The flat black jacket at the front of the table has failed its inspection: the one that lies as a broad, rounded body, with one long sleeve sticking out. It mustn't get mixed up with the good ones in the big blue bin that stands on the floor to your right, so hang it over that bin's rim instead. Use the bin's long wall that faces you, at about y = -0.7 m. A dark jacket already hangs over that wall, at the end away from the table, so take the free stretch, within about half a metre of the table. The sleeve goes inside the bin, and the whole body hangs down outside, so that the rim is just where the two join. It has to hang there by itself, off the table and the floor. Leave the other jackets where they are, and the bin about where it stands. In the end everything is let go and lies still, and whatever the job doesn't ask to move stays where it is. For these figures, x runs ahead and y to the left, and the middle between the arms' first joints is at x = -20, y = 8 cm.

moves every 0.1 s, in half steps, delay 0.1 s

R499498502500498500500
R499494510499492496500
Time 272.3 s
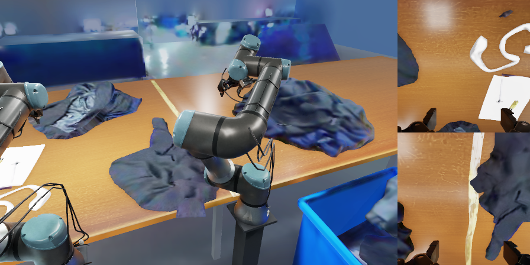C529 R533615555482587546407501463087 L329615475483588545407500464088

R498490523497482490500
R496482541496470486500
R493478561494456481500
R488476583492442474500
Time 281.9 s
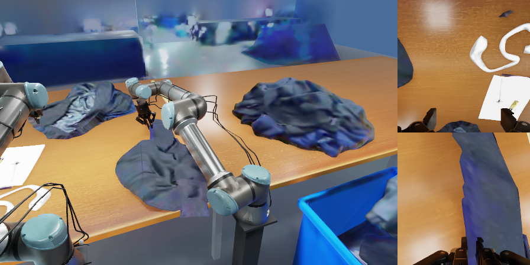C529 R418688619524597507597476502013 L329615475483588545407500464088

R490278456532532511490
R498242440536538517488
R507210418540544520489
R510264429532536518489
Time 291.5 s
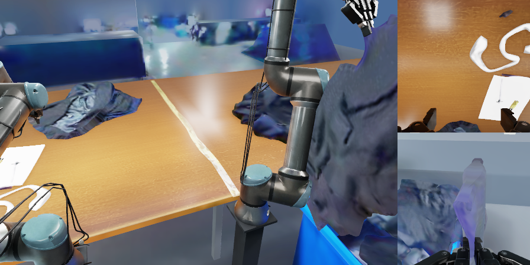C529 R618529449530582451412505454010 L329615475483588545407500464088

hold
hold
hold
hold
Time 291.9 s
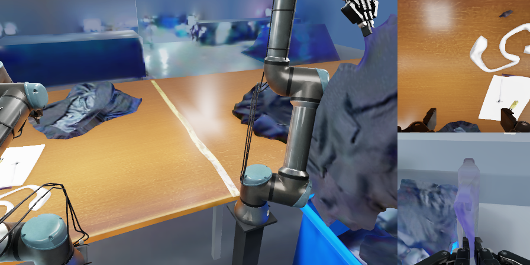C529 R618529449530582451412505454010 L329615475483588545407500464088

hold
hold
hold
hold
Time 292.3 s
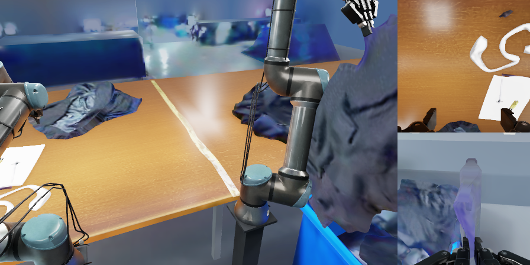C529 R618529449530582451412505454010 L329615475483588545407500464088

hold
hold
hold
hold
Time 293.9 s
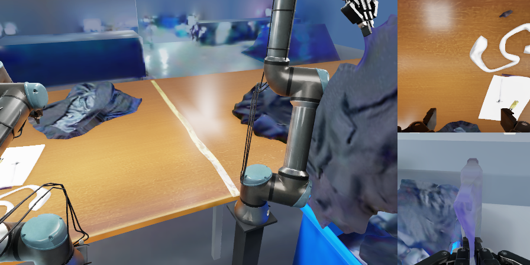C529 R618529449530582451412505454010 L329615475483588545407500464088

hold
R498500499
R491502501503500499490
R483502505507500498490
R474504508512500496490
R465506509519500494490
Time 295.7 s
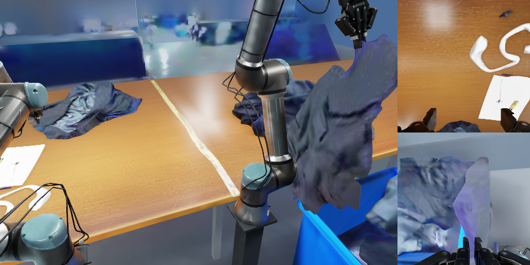C529 R614538445528594478409519463010 L329615475483588545407500464088

R581550518506508506490
R578546525504508506490
R571542527502508505490
R560534527501506504490
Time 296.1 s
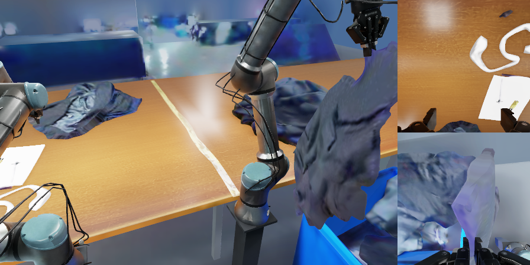C529 R623544447525595480407517467010 L329615475483588545407500464088

R543526521
R528516516
R516510510
R509506505
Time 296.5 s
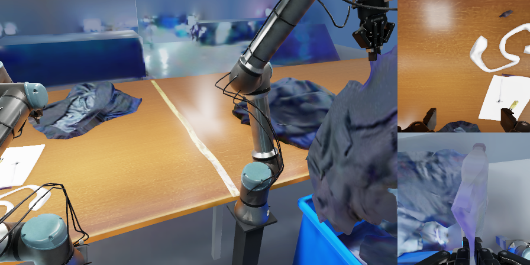C529 R628547450523595480406516468010 L329615475483588545407500464088

R504502501
hold
hold
hold
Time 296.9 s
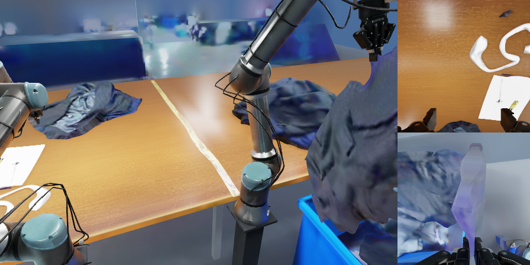C529 R629547450523595480406516469010 L329615475483588545407500464088

R500504500
R499512502
R500528506
R498546512499498502490
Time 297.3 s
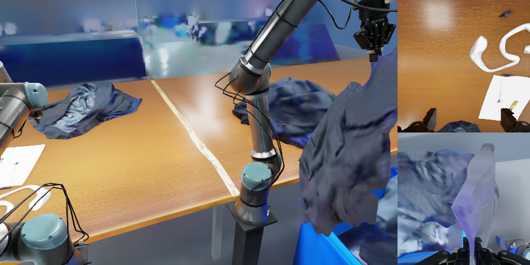C529 R629548450523595480406516469010 L329615475483588545407500464088

R499568516501498504490
R497592522500496506490
R495616526499496508490
R491638531499496508490
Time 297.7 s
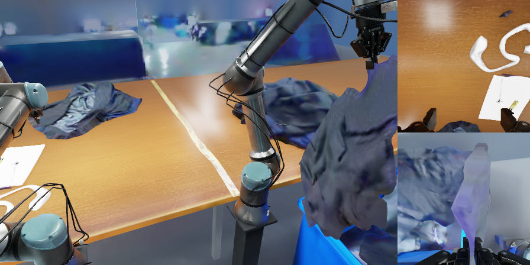C529 R629557452521596480406514468010 L329615475483588545407500464088

R488660536499496510490
R482680540499496510490
R475698542497496509490
R468712544497494509490
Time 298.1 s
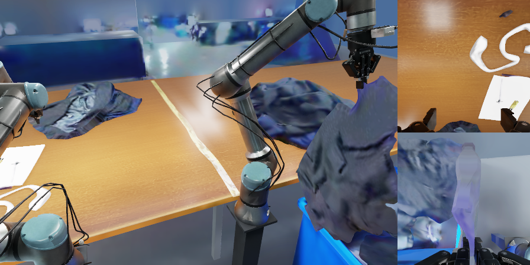C529 R628576457517596480406510466010 L329615475483588545407500464088

R461722544497494509490
R455728544497494509490
R451728542497494509490
R448722539495496509490
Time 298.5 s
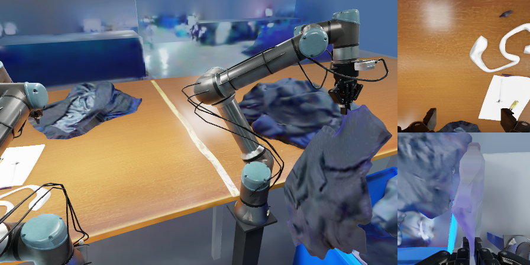C529 R623602461515596478407506464011 L329615475483588545407500464088

R446718540499496510489
R448694533495496507490
R452670528496496505490
R460638522496496505490
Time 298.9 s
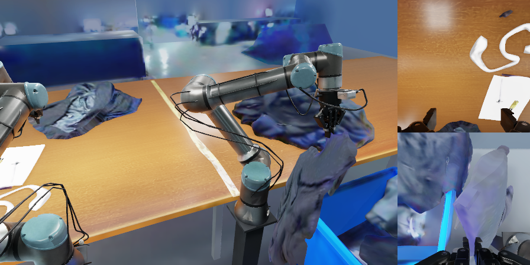C529 R617627466511597477407502462010 L329615475483588545407500464088

R469600515
R480564510
R487536506
R493518502
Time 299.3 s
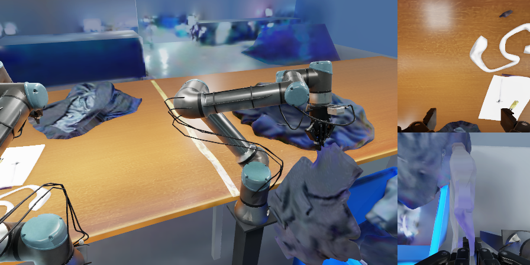C529 R614639468510597476408500461010 L329615475483588545407500464088

R497508501
R498504499
hold
hold
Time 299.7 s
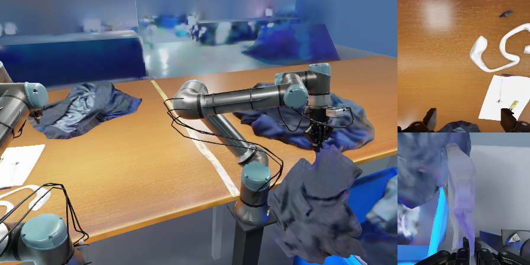C529 R613640468510597476408500461010 L329615475483588545407500464088

hold
hold
hold
hold
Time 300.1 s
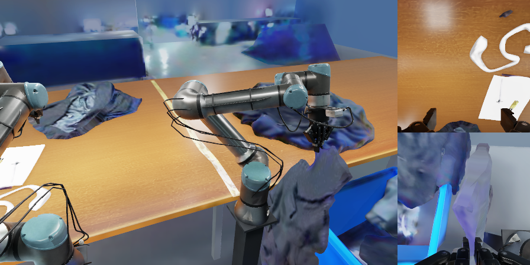C529 R613640468510597476408500461010 L329615475483588545407500464088

hold
hold
hold
hold
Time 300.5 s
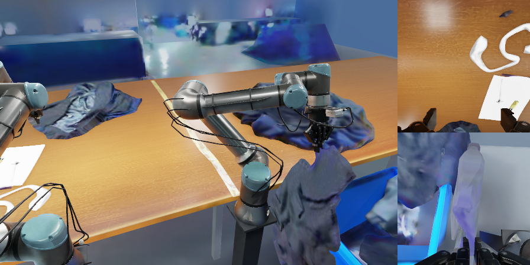C529 R613640468510597476408500461010 L329615475483588545407500464088

hold
hold
hold
hold
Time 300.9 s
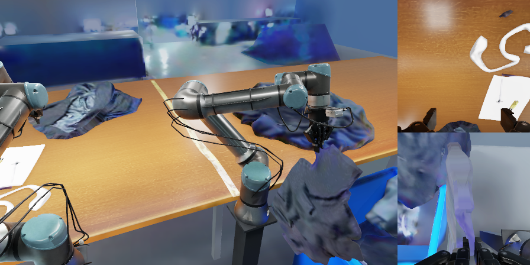C529 R613640468510597476408500461010 L329615475483588545407500464088

hold
hold
hold
hold
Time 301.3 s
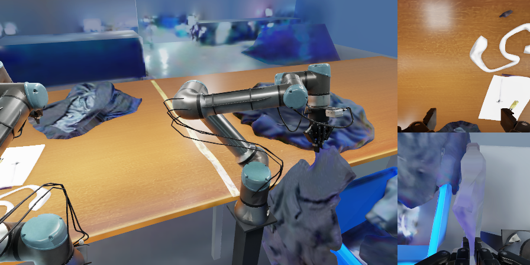C529 R613640468510597476408500461010 L329615475483588545407500464088

hold
hold
hold
hold
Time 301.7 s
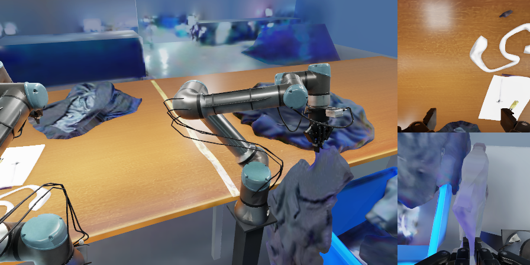C529 R613640468510597476408500461010 L329615475483588545407500464088

hold
hold
hold
hold
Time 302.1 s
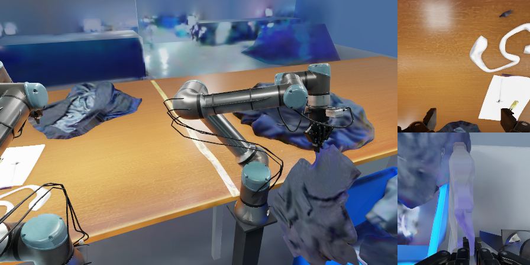C529 R613640468510597476408500461010 L329615475483588545407500464088

hold
hold
hold
hold
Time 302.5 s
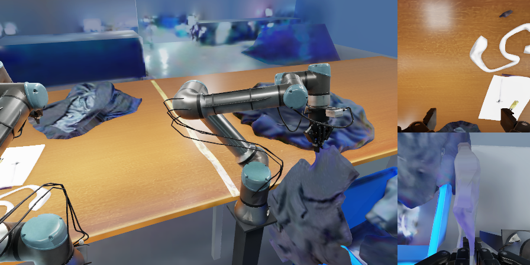C529 R613640468510597476408500461010 L329615475483588545407500464088

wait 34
R506502502
R525508502502494501490
R553516506503486503490
R588530509506476506490
R624548514507466509490
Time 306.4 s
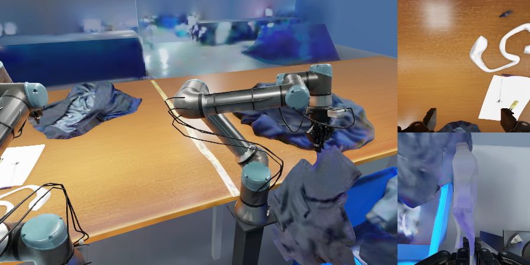C529 R617641468510597477409500458010 L329615475483588545407500464088

R658570521511458512490
R685594528512450513490
R705622538514442513490
R716654548516436514490
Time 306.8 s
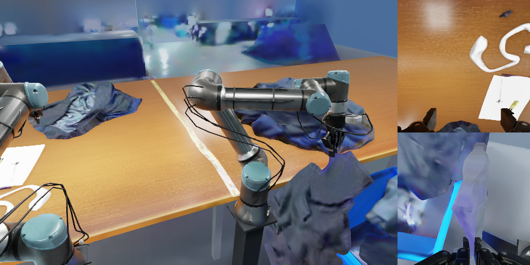C529 R636650471509598483418497442010 L329615475483588545407500464088

R668628540513448511490
R665652549513446511490
R662678557515442512490
R666716571515434512490
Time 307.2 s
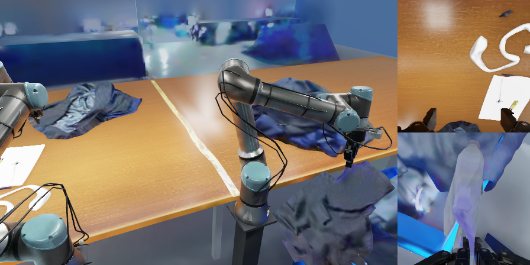C529 R658667476507599491434498425010 L329615475483588545407500464088

R630678558514446509490
R621704567514444507490
R607724575516442508490
R579680559513454505490
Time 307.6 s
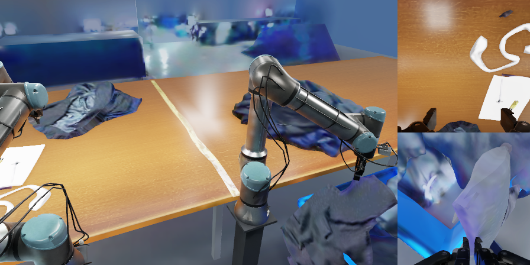C529 R675692484504600499455500411010 L329615475483588545407500464088

R571704569515450505490
R557718573515448505490
R544738579515446505490
R531690564513458505490
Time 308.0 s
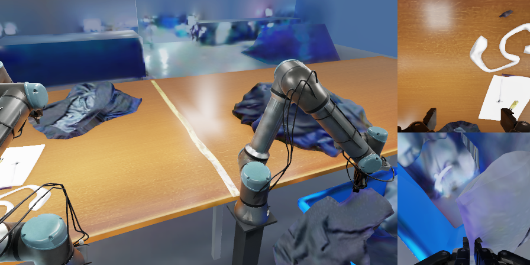C529 R683717492501600505474505403010 L329615475483588545407500464088

R516688563512458502490
R505678559512462502490
R495670556512464502490
R491650550510468501490
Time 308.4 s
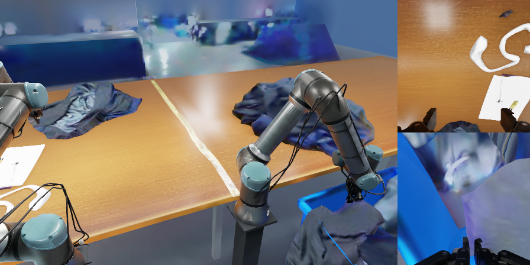C529 R685739499498599510491510401010 L329615475483588545407500464088

R488616540508474501490
R489576526506484502490
R492546516504490501490
R495524509
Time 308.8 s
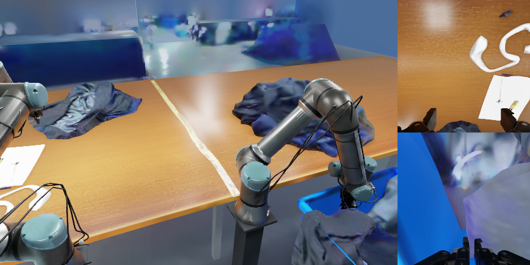C529 R684752504496599513501513401010 L329615475483588545407500464088

R498512506
R499506502
R499504502
hold
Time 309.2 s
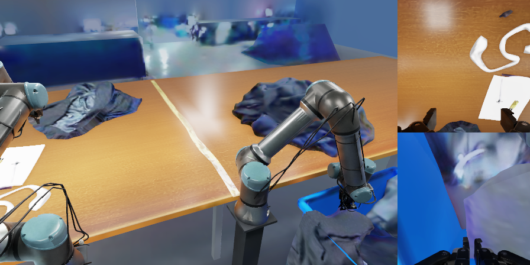C529 R684754504496599514502514401010 L329615475483588545407500464088

hold
hold
hold
hold
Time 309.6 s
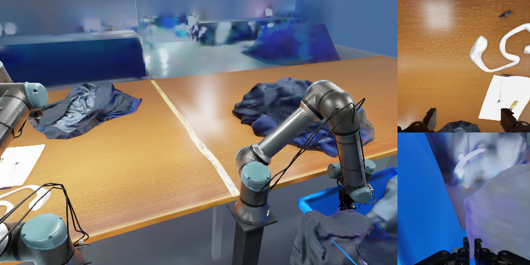C529 R684754504496599514502514401010 L329615475483588545407500464088

hold
hold
hold
hold
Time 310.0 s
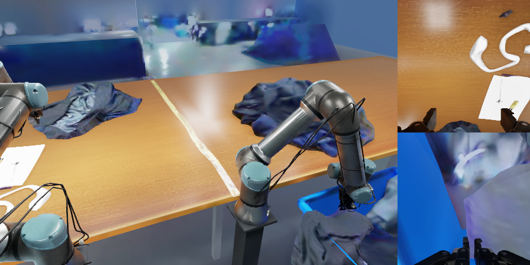C529 R684754504496599514502514401010 L329615475483588545407500464088

hold
hold
hold
hold
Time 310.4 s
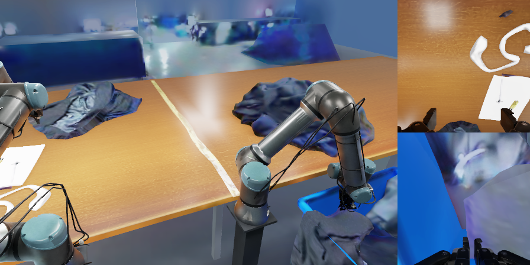C529 R684754504496599514502514401010 L329615475483588545407500464088

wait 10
R496510505498498499490
R494520511496498499490
R492530516494496498490
R488538521492496497490
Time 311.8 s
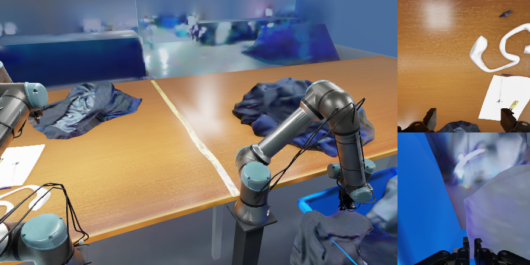C529 R683755505496599513503513401010 L329615475483588545407500464088

R488542523492496497490
R487544525492496497490
R487544525492496497490
R488542523492496497490
